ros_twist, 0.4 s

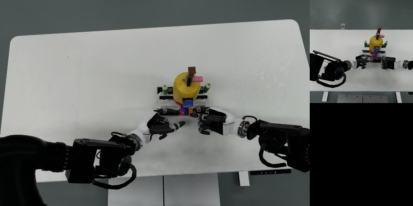R 394 -89 98, 34 91 25, 49 6 -87, 27, tips -42 125 188, -45 172 205, -49 122 152, -69 128 142, -89 134 133. L 372 -46 130, 37 -93 4, 71 25 -66, 59, tips 37 84 198, 40 174 210, 44 111 155, 66 115 148, 87 119 142. Camera 158 27 959, 30 0 -95, 0 -100 0

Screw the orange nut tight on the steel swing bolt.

right_twist: {linear: {x: 0.001, y: 0.001, z: 0.001}, angular: {x: -0.02, y: 0.67, z: 0.06}}
right_gripper: {position: 0.012}
right_thumb: {thumb_x: 0.000, thumb_y: 0.000, thumb_z: 0.000}
right_index: {index_x: 0.000, index_y: 0.000, index_z: 0.000}
right_middle: {middle_x: 0.000, middle_y: 0.000, middle_z: 0.000}
right_ring: {ring_x: 0.000, ring_y: 0.000, ring_z: 0.000}
right_little: {little_x: 0.000, little_y: 0.000, little_z: 0.000}
left_twist: {linear: {x: 0.000, y: 0.000, z: 0.000}, angular: {x: 0.00, y: 0.00, z: 0.00}}
left_gripper: {position: 0.063}
left_thumb: {thumb_x: 0.000, thumb_y: 0.000, thumb_z: 0.000}
left_index: {index_x: 0.000, index_y: 0.000, index_z: 0.000}
left_middle: {middle_x: 0.000, middle_y: 0.000, middle_z: 0.000}
left_ring: {ring_x: 0.000, ring_y: 0.000, ring_z: 0.000}
left_little: {little_x: 0.000, little_y: 0.000, little_z: 0.000}
